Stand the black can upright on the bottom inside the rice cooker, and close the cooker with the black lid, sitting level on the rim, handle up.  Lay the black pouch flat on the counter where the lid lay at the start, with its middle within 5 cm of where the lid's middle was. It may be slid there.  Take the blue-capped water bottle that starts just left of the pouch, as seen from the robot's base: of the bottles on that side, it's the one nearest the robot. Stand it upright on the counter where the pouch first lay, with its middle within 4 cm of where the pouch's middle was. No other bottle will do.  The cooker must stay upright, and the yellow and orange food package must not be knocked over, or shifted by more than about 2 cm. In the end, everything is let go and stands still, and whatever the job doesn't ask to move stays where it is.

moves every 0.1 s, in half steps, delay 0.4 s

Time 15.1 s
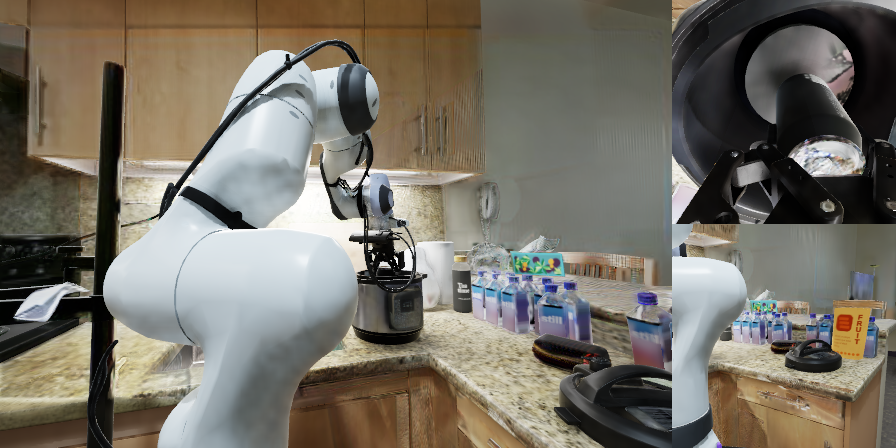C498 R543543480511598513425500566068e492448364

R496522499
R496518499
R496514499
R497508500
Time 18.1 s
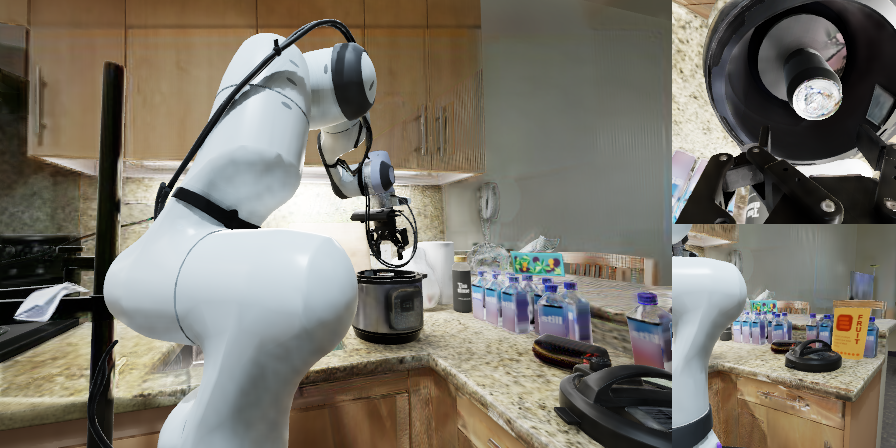C498 R546524478514598516428499569080e490444358

R497508491496494504500
R499504496
hold
R497502503
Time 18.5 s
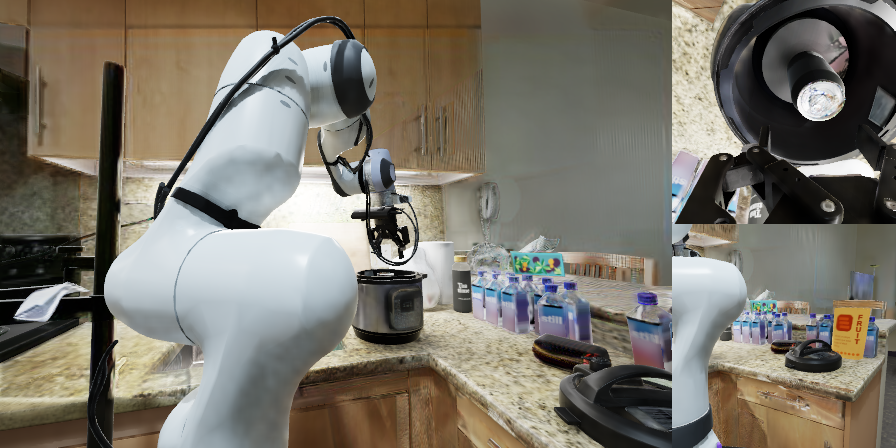C498 R546524477514598514428500569080e490443357

R494500506
R494500506
R497500506
hold
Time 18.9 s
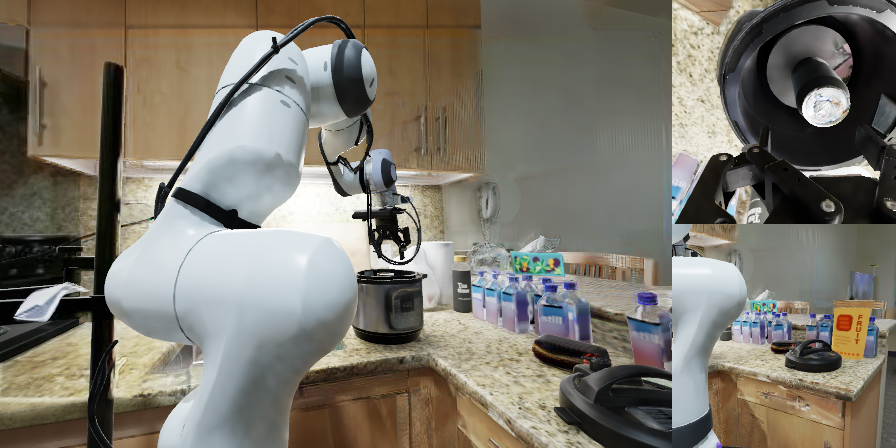C498 R546524475513598512426501567080e490443357

hold
hold
hold
hold
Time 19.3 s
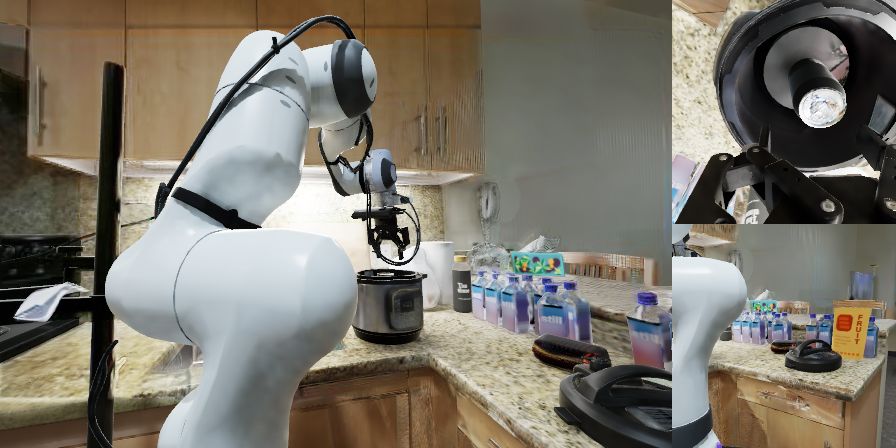C498 R545524476512598513426500567080e490444357

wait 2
R517502489500504500500e504500499
R562510461500516500500e514498489
R631520416500532500500e530494476
R697534358500550500500e544490459
R658530378500542500500e534490463
R679538337501552499500e536486451
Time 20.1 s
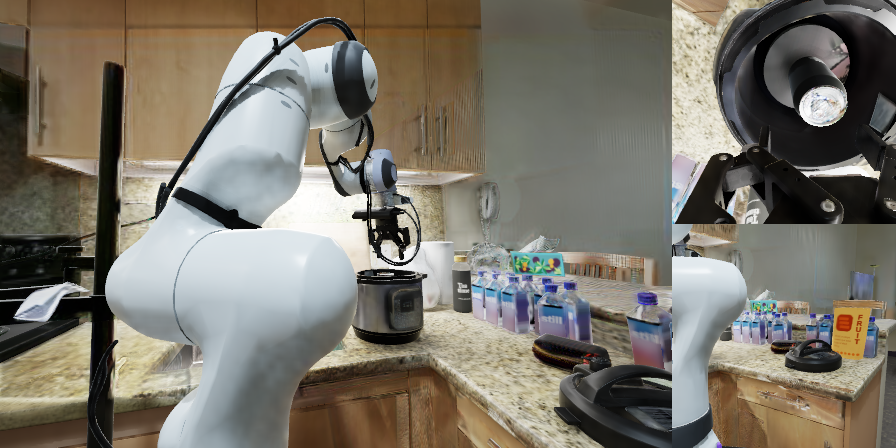C498 R546524476512598513426500568080e491444357

R691542297503562497500e536482437
R641534338504550496500e522482445
R658538284503558494500e522478431
R651538243503566494500e516474419
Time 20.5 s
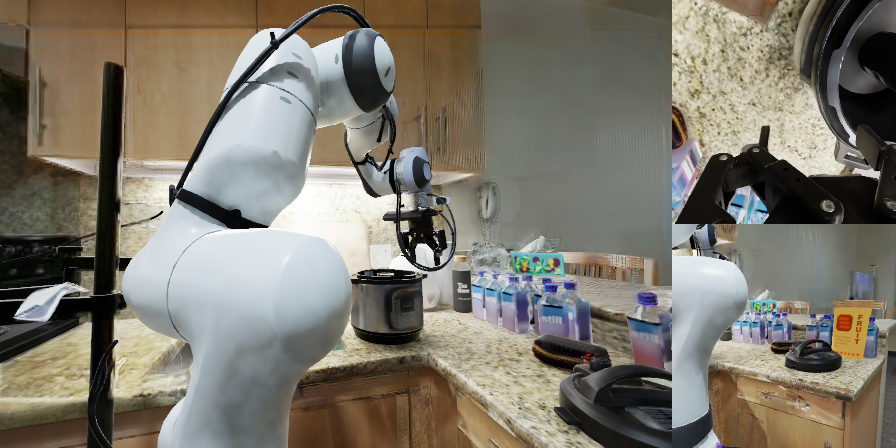C498 R572528458513599508441501580080e498444354

R603526300503552494500e502474434
R597528266501556493500e498472426
R578528257501558493500e491472425
R565530244500562492500e486472424
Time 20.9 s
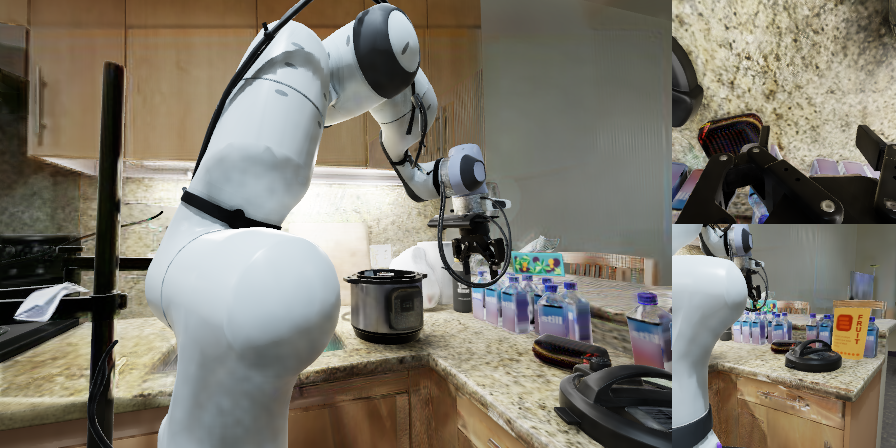C498 R601534430513599504465501594080e505443347

R547528263500554492500e482474431
R519518329500540492500e475476449
R495508412500524492500e470480470
R479498473499512493500
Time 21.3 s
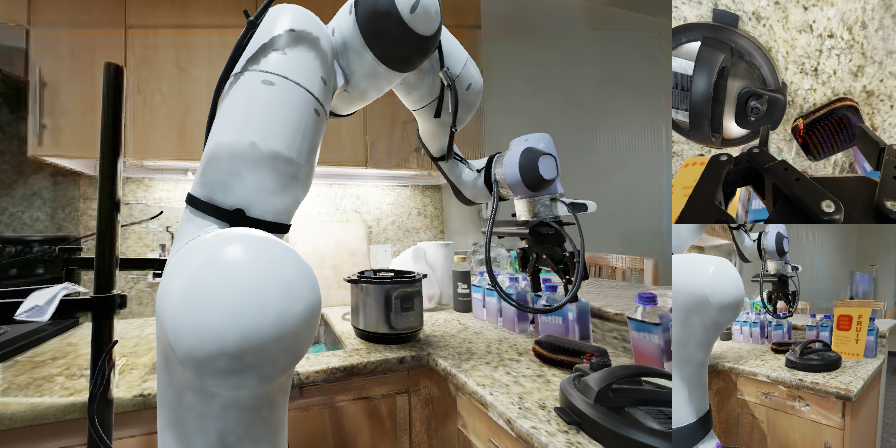C498 R620540394514599501493500600080e509442338

R475494503499506493500
R477494506497504491500
R480496497497504491500
R483496491497504491500
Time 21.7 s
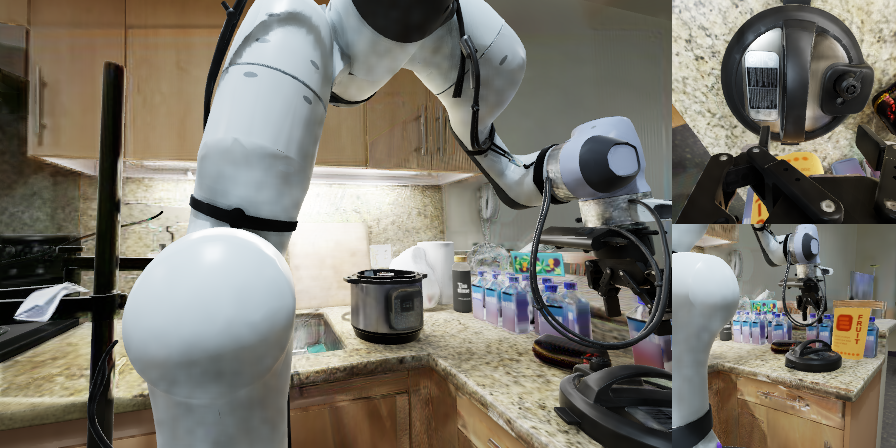C498 R627543367513599498513500599080e510441331

R482498490497504494500
R483502491
R487506493
R494508494
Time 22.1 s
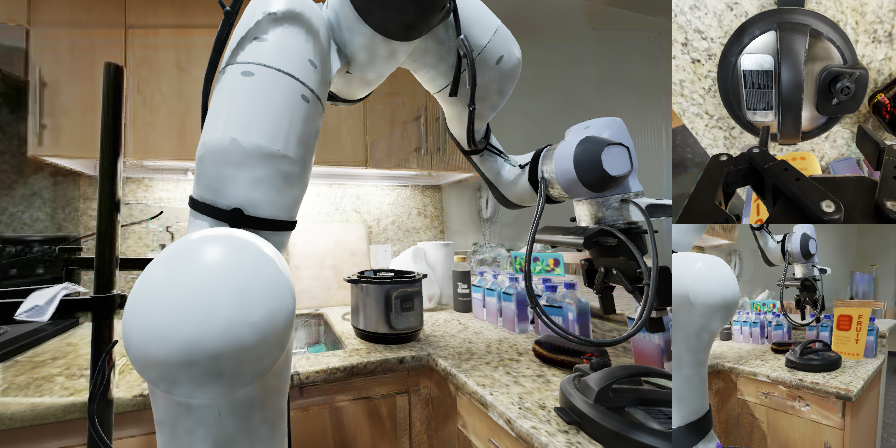C498 R627542368515599499514499599080e509440331

R501506496
R504504499
R506502500
R506500503
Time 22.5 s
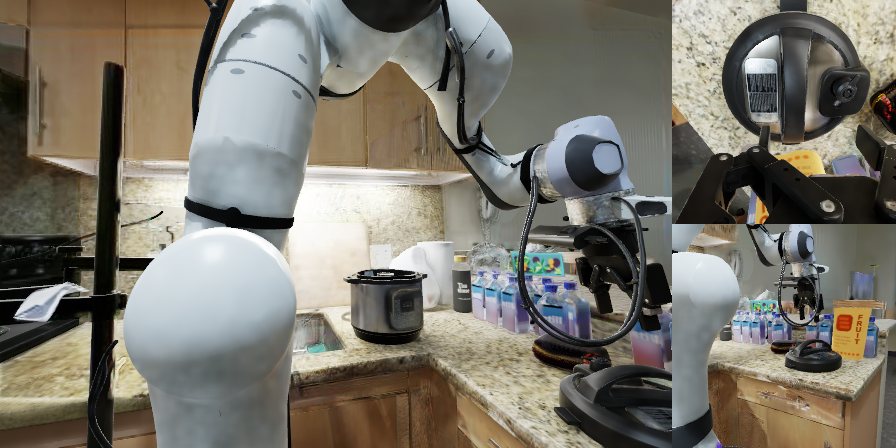C498 R624542367517598497515500599080e506439330

R506500503
R506500503
R506500503
R506500503
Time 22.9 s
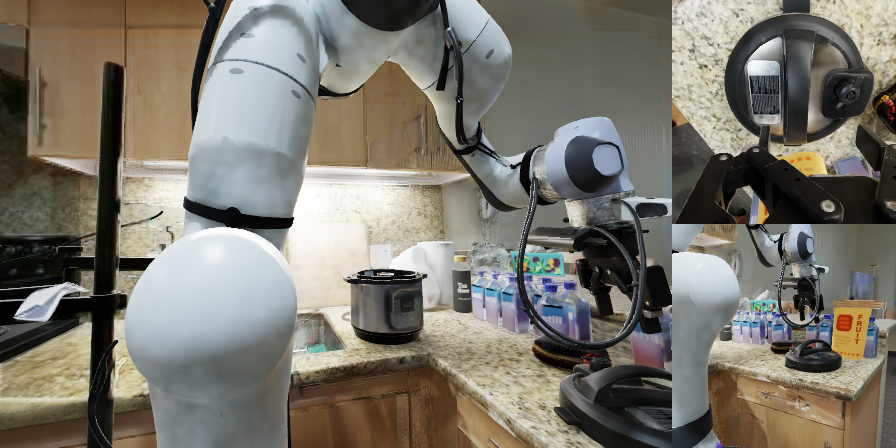C498 R624542367517598497515500599080e506439330

R506500503
R506500503
R511530500500500500476
R516562496500498500476
R520586494500498500479
R516582493500498500490
R513576493
R509562494
R506552494
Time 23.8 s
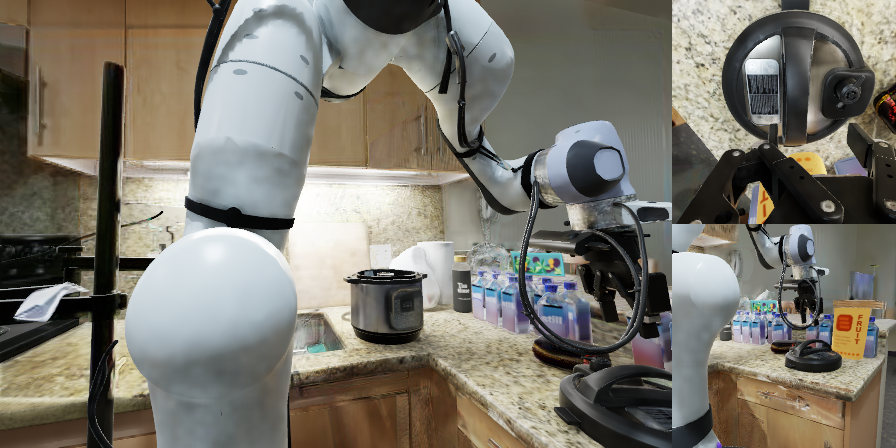C498 R625545367517598497515500599061e508439330

R504544496
R503536494
R503530494
R500526494
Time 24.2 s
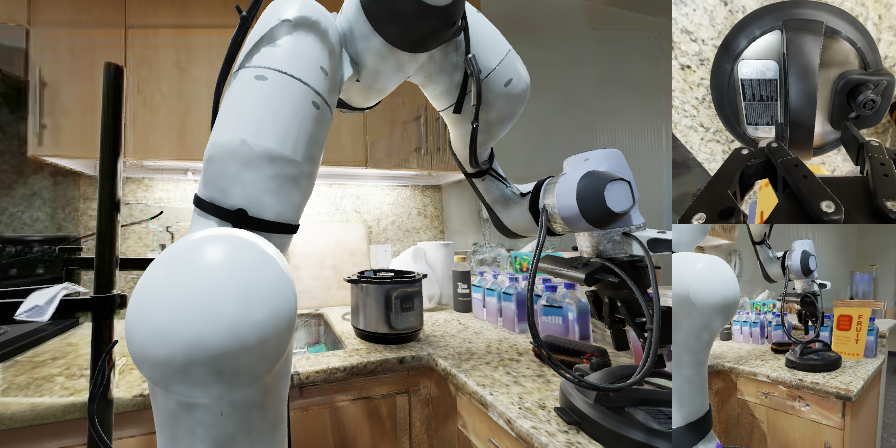C498 R627557367517598497515500599056e514443332

R500524494
R500524494
R501526493
R500520494
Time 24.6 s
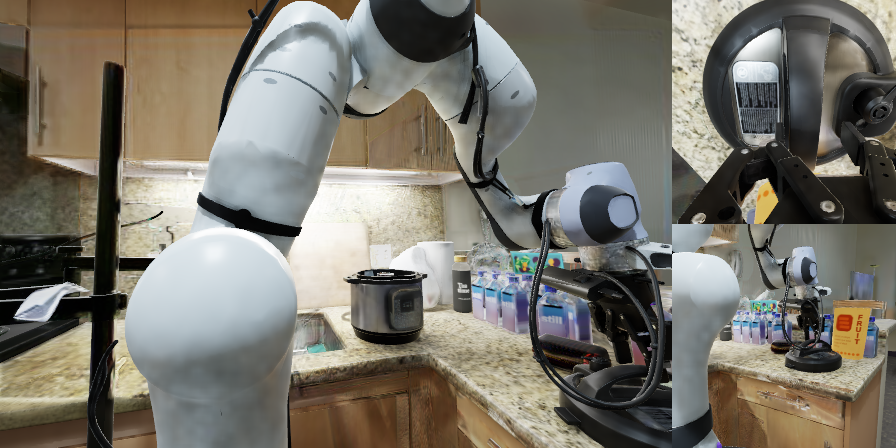C498 R628562367517598497515500599056e516445333

R500516494
R499510496
R499506496
R499504496
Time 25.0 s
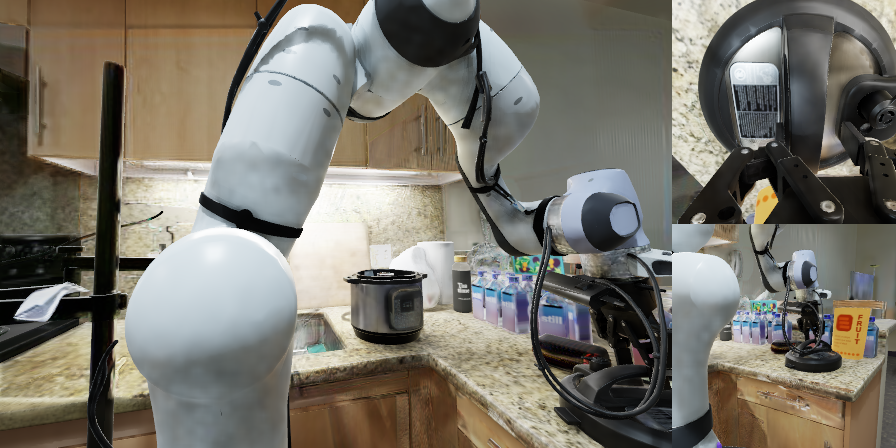C498 R629564367517598497515500599056e518446333

R499504496
R499504496
R497504494
R497502494
R497502497
hold
R497498503
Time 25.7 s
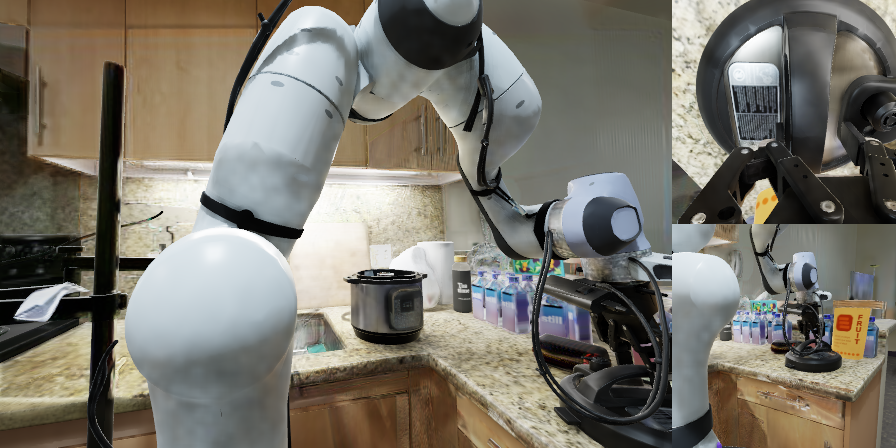C498 R629566366517598497515500599056e518446334

R497498503
R497498503
hold
hold
